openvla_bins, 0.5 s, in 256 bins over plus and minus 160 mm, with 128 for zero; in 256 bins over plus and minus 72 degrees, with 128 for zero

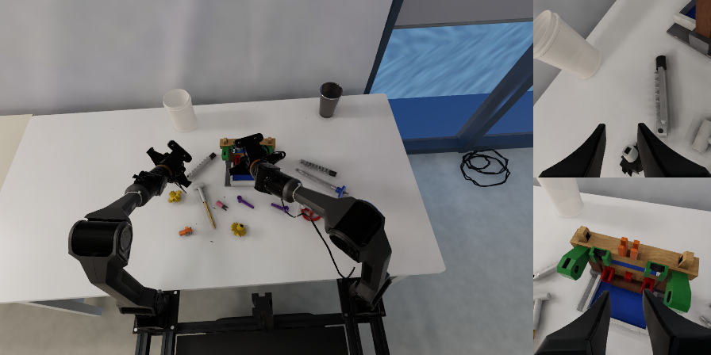R -47 -63 965, -22 -29 93, 94 -30 13, 32. L -302 -53 1030, 3 -31 95, 71 68 20, 32. Camera 979, -3 -49 -87

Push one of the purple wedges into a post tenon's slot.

157 164 132 138 104 111 79 189 169 120 98 150 149 80
